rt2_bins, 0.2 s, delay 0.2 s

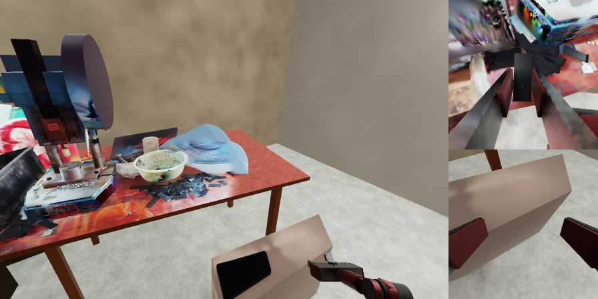R 631 -416 -272, 74 1 -67, 1 -100 -1, 92. L 482 706 76, 57 5 -82, 9 -100 1, 22. Base. Camera 80 1 505, 91 0 -41, 0 -100 1

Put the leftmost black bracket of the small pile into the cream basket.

0 128 128 128 128 128 128 1 147 90 140 129 122 129 211 128 128 128
